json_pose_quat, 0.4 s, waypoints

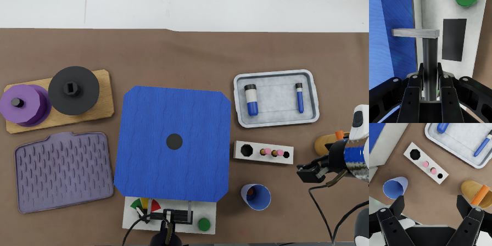R 449 -319 272, 0 0 -100, 56 -83 0, 87. L 294 36 176, 34 -2 -94, -94 7 -34, 20. Camera 444 9 851, 16 -2 -99, 0 -100 2
{"right": {"position": [0.449, -0.319, 0.272], "rotation": [0.002, -0.956, -0.294, 0.001], "gripper": 0.087}, "left": {"position": [0.294, 0.036, 0.176], "rotation": [0.119, -0.670, 0.722, -0.126], "gripper": 0.020}}

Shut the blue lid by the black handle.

{"left": {"position": [0.292, 0.039, 0.173], "rotation": [0.106, -0.676, 0.721, -0.113], "gripper": 0.000}}
